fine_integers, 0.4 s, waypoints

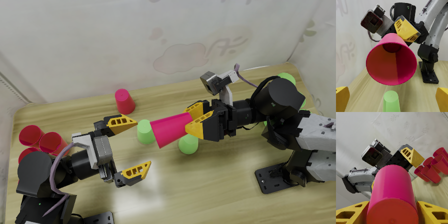R 150 -23 243, 3 100 9, 68 4 -73, 45. L 137 88 228, 11 -99 3, -99 -11 -1, 86. Camera -5 61 713, 37 -10 -92, -25 -97 0
14966,-2294,24322,-14210,-5279,-6235,4467,13718,8789,22783,12605,-11401,13156,8647

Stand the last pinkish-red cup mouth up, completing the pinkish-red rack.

15005,-2406,24622,-14172,-5223,-6238,3472,13908,8721,24180,12323,-11525,13462,8762
